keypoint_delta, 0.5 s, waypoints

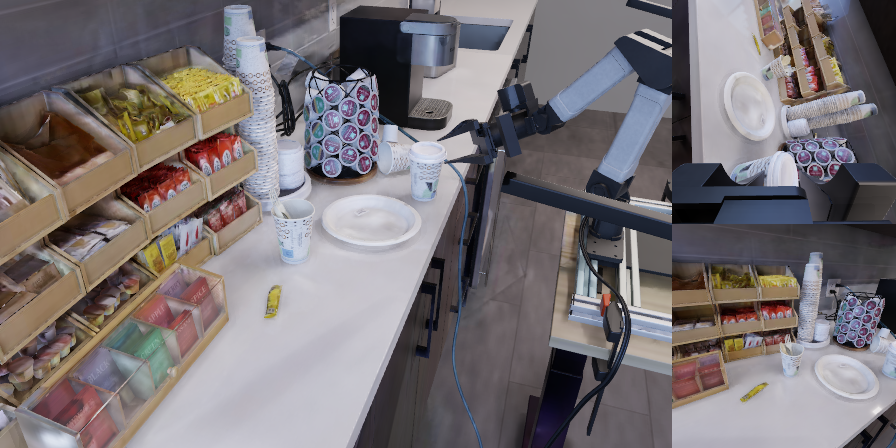R 253 541 1266, -94 29 -16, -33 -89 33, 52. Camera 681, 0 50 86, 100 0 0

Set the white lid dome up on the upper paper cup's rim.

R505499495501504499498496502
